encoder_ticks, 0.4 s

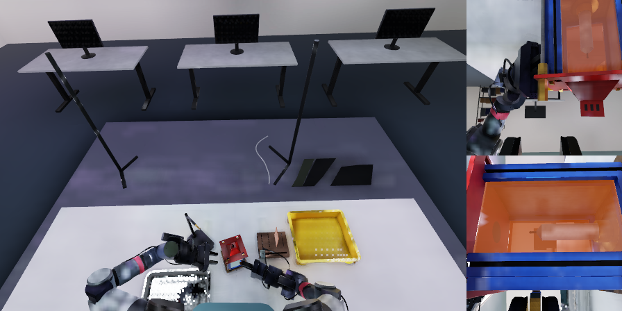R joints -40 -38 69 -59 -18 -57 18, 307 -34 96, 36 93 2, -1 2 -100, 7. L joints -43 78 -47 -114 123 36 -15, 295 99 210, 5 -83 -56, 100 6 -1, 25. Camera -84 -27 1337, 69 3 -73, 1 -100 -3
1587,1613,2832,1373,1841,1404,2249,7,1564,2937,1518,754,3446,2456,1878,25

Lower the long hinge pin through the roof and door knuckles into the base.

1588,1611,2833,1366,1839,1408,2247,23,1564,2937,1518,754,3446,2456,1878,25
